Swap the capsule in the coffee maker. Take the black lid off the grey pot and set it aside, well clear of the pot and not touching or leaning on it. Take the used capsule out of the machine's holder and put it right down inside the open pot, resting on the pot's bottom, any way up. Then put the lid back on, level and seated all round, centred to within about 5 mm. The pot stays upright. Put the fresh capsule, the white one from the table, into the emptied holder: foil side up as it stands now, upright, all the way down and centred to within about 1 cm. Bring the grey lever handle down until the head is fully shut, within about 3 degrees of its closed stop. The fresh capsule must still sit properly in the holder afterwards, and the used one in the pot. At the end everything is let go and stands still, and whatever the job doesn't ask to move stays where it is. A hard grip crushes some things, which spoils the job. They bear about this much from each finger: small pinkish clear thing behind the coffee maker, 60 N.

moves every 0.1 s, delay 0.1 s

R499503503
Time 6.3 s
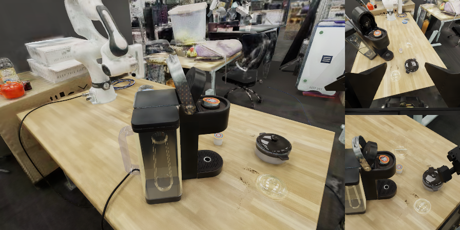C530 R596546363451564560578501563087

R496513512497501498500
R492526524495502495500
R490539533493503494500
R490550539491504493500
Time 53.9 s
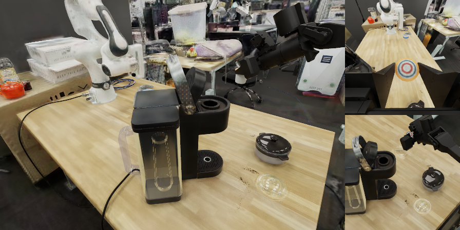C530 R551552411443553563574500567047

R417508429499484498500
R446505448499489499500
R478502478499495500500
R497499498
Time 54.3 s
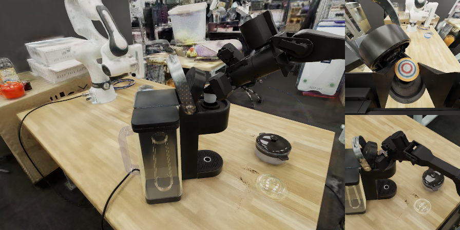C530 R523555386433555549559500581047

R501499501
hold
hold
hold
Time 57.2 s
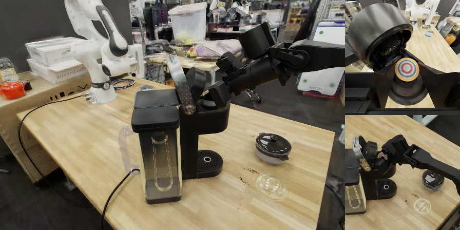C530 R523561386433555549559500581047

R500504500
R500505500
R500505500
R500505500
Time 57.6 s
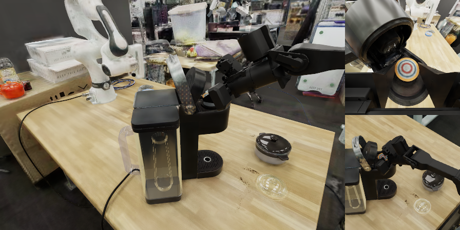C530 R524562386433555549559500581047

R500505500
R500505500
R500503500
R500504500
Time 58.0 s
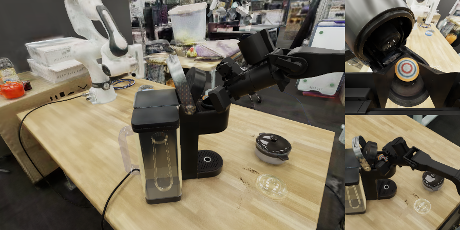C530 R524564386433555549559500581047

R500504500
R500506500
R500504500
R500502500
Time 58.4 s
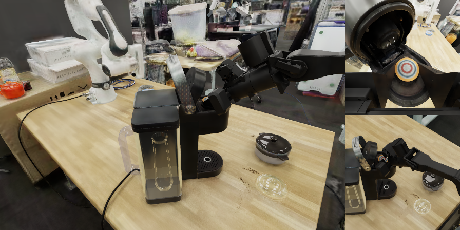C530 R524565386433555550559500581047

hold
R500502500
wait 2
R500501500500500500515
R500501500500501500515
R500501500500501500510
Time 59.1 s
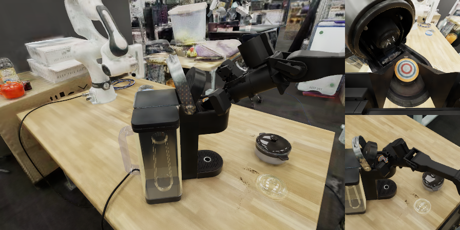C530 R524565386433555550559500580058

hold
hold
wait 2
R505490497
R510482492
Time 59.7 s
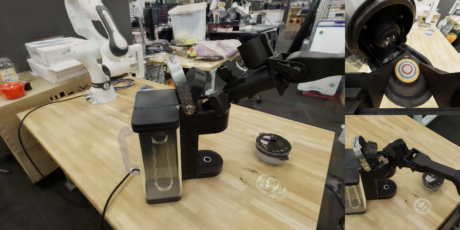C530 R524566385433555550560500580062

R519471485502499500500
R525464478504497500500
R520470481509495498495
R511478485514492497495
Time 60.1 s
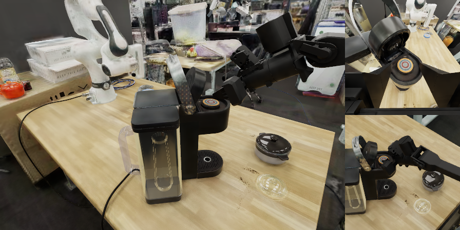C530 R531554380432553550558497582061

R506483488517490497490
R506483489517490497490
R506481488516491497490
R506482487516491497490
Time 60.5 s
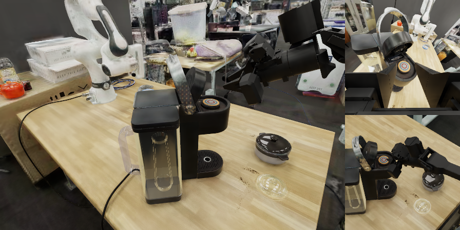C530 R534546375426544551546477586042

R506483488516491498490
R506483488515491498490
R504486491512493498490
R503490494509495498495
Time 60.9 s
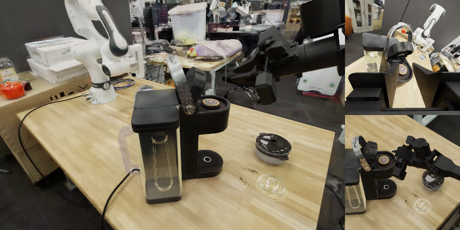C530 R537538370420535549532456584014

R501496497504498499493
R501499499501500500490
R500499500500500500494
R500499500500500500496
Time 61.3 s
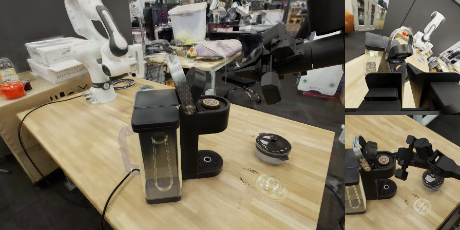C530 R537537369420534549530453583006

R499499500500500500495
R500500501
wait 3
R498500500501499500500
R493500500505499498500
R486501502511498496500
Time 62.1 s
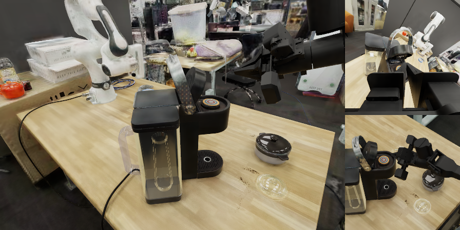C530 R536537369419534548530452583000

R479503501516497494500
R474503501520497492500
R470504500523498491500
R467505498525498490500
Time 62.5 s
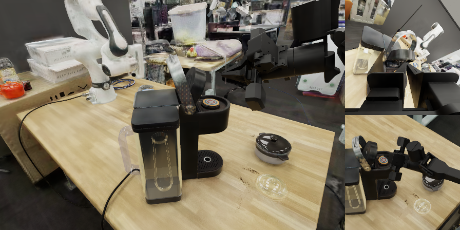C530 R527539369420529552520432570000

R466507497526498489500
R465507495526498488500
R466508492526499488500
R469510491525499489500
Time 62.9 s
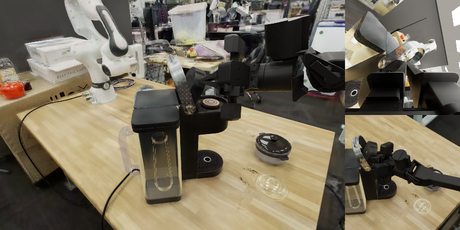C530 R513542367421522557505409542000

R472510490522500490500
R476509490519500491500
R481508491516501492500
R486506493512501494500
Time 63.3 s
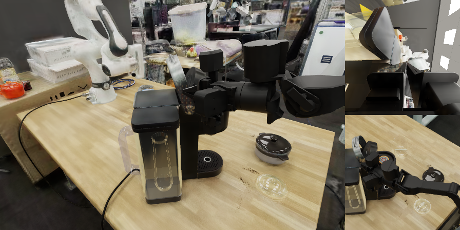C530 R502547362422515561492401513000

R492504496507501497500
R497501499503501499500
hold
hold
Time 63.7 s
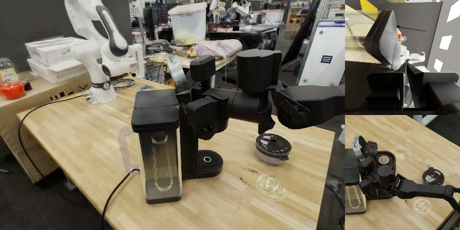C530 R500548361423512562488401504000

hold
hold
R496501504
R491501508
R488501509
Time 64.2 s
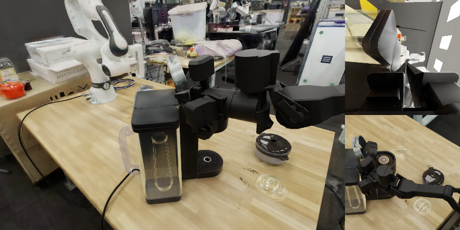C530 R498548362423512563488401504000

R492501507
R492501507
R490500509
R489501509
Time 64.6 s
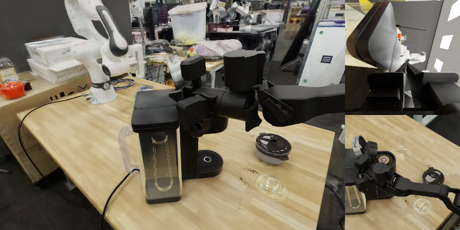C530 R494549365423512563488401504000

R489501509
R488501509
R493501505
R503495503498499500500
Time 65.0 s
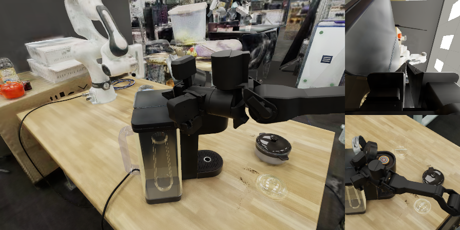C530 R490549368423512563487401504000

R510489504497499501500
R509487504497499501500
R508486506496500501500
R511486506496501501500
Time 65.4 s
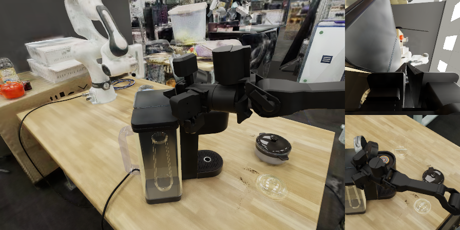C530 R491549368422517560485401508000

R515485506497501501500
R514486504498501502500
R515487503498500502500
R516488503497500501500
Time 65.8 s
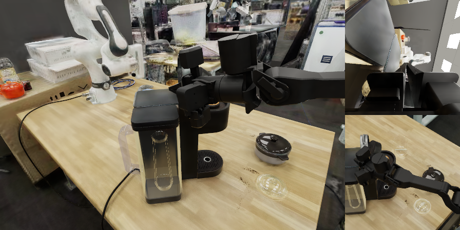C530 R496545369422519559486402513000

R515494505497501500500
R515498505497501499500
R517498504497501499500
R518499505496501500500
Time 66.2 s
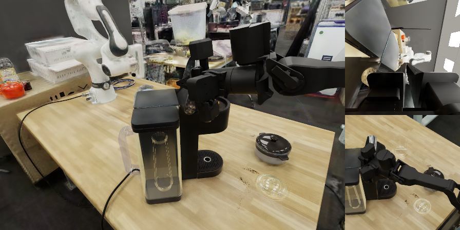C530 R502543370422523558485403518000

R512499504
R512499504498501500500
R514500504497501499500
R515501503496501499500
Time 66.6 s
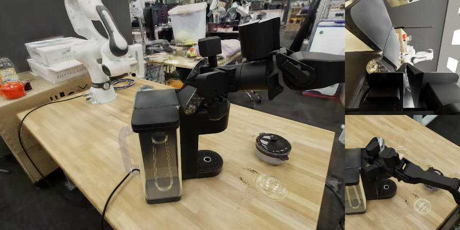C530 R506543371422525558485404521000

R515502503496501499500
R515504502496500499500
R513506501496500498500
R513507501496500498500
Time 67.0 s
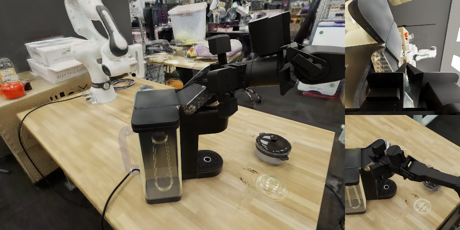C530 R512543372424529558484405527000

R513507500496500498500
R512507501496500499500
R511507501496500499500
R510508501496500498500
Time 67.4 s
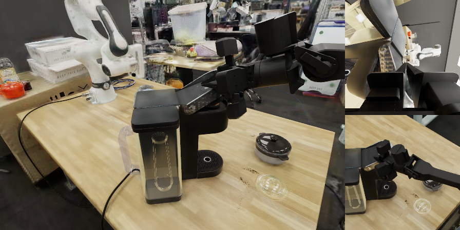C530 R517546373425534556482407532000

R509509501496500498500
R508507500497500499500
R507506500498500499500
R506506500498500499500
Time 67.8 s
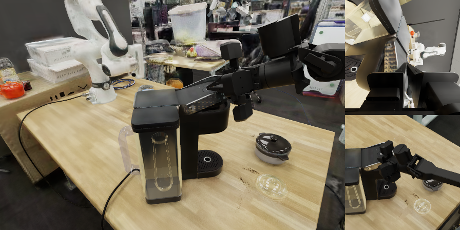C530 R521549373426538555479409536000

R505506500497500499500
R504506500
R504506501498501499500
R504505500
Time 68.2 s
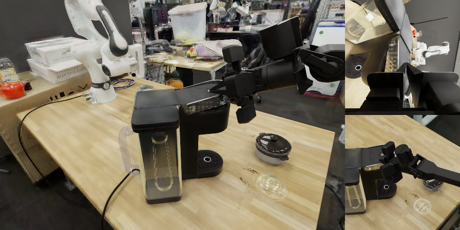C530 R523552373426541554478410539000

R503503500498500499500
R502503499
R502503500
R502505500499500499500
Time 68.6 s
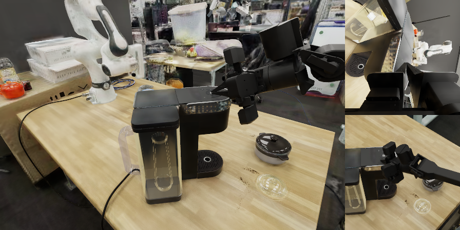C530 R524553373427543553477411541000

R502504500
R502504500498500499500
R503504500
R503504500498501500500
